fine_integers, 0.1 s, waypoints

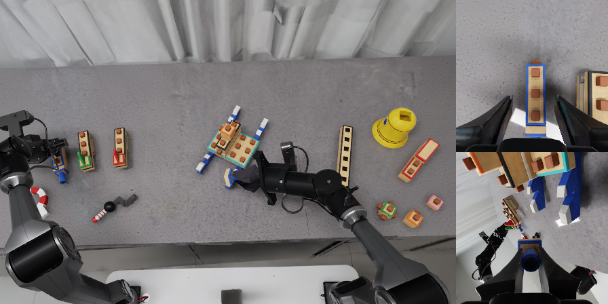R 278 -25 127, 28 85 -45, -51 -27 -82, 16. L 392 515 73, 45 18 -88, 34 -94 -2, 51. Camera -6 -8 888, 42 1 -91, -2 -100 -2
27845,-2526,12699,-19030,7308,648,1592,39204,51458,7329,-29010,-4954,-7403,5083

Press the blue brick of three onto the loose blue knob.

27858,-2549,12685,-19052,7270,732,0,39192,51564,7488,-29016,-4964,-7431,4942
